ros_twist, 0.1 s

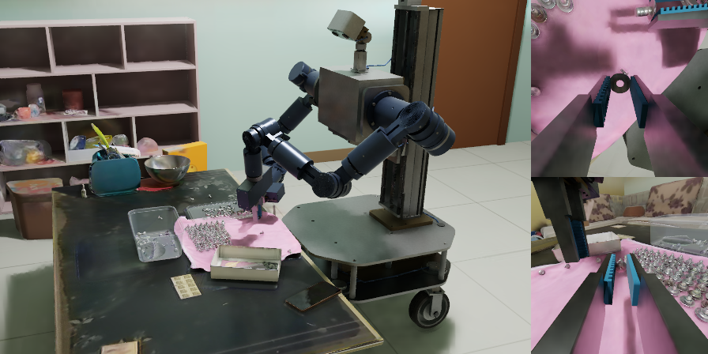R 398 -27 79, 67 73 -15, 72 -69 -8, 12. L 386 46 80, -14 -23 -96, -74 -63 26, 20. Camera 958 1674 848, -33 -88 -34, -94 35 0

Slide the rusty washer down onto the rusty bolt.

right_twist: {linear: {x: -0.009, y: 0.015, z: 0.051}, angular: {x: 0.26, y: -0.09, z: 0.19}}
right_gripper: {position: 0.000}
left_twist: {linear: {x: -0.024, y: 0.029, z: 0.045}, angular: {x: -0.26, y: 0.25, z: 0.30}}
left_gripper: {position: 0.010}
